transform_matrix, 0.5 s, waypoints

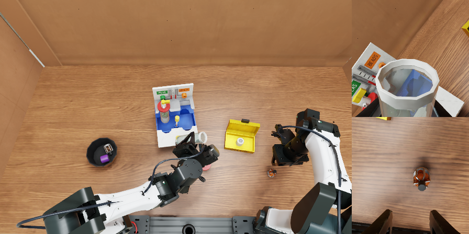R 214 -321 128, -7 6 -100, 8 -99 -6, 37. L 273 -11 197, 92 -29 -26, -38 -59 -71, 38. Camera -18 47 923, 46 1 -89, 1 -100 -1
right matrix: 0.994 0.084 -0.070 0.214 0.088 -0.995 0.057 -0.321 -0.065 -0.062 -0.996 0.128; gripper: 0.037
left matrix: -0.048 -0.385 0.922 0.273 -0.751 -0.594 -0.287 -0.011 0.659 -0.706 -0.260 0.197; gripper: 0.038

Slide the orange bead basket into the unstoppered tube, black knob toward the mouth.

right matrix: 0.993 0.059 -0.097 0.208 0.059 -0.998 0.001 -0.331 -0.097 -0.007 -0.995 0.110; gripper: 0.036
left matrix: -0.026 -0.354 0.935 0.271 -0.779 -0.579 -0.241 0.000 0.626 -0.735 -0.260 0.190; gripper: 0.028
